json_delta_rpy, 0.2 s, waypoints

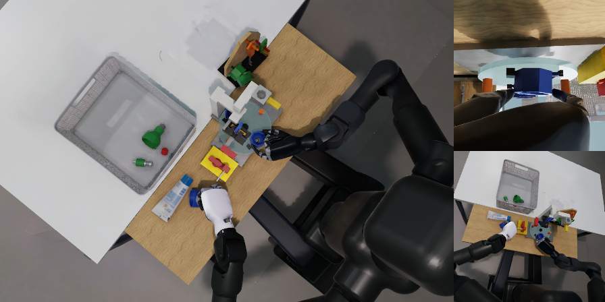R 377 -60 67, 79 -1 -61, 3 100 3, 47, tips -31 90 162, -35 154 177, -32 94 110, -52 98 108, -68 101 103. L 388 175 47, 32 22 -92, 58 -81 1, 49, tips -7 103 161, -6 175 166, 9 105 109, 27 109 111, 48 115 108. Camera 356 140 1351, 6 -8 -99, -81 -59 0

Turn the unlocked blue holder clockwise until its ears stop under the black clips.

{"right": {"position": {"x": -3.1, "y": -1.5, "z": -6.2}, "rotation": {"roll": -0.7, "pitch": 0.8, "yaw": -9.2}, "grip": 0.74, "thumb": {"thumb_x": 0.0, "thumb_y": -0.2, "thumb_z": 0.1}, "index": {"index_x": 0.0, "index_y": 0.7, "index_z": 0.0}}, "left": {"position": {"x": -0.1, "y": 0.0, "z": -0.1}, "grip": 0.76, "thumb": {"thumb_x": 0.0, "thumb_y": 0.2, "thumb_z": 0.0}, "index": {"index_x": 0.0, "index_y": 0.5, "index_z": -0.1}, "little": {"little_x": 0.0, "little_y": 0.0, "little_z": -0.1}}}
